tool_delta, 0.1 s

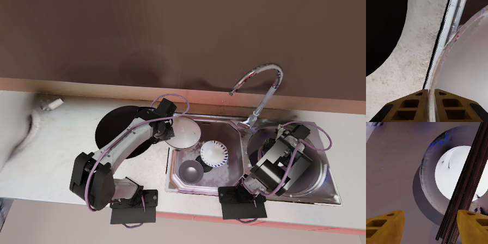R 439 856 378, 13 92 37, 94 0 -33, 50. L -79 756 392, 6 96 27, 96 -13 24, 5. Camera 1095, 1 85 53, 100 -1 0

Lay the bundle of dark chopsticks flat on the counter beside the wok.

R534551514488510526502 L500555505503514484495
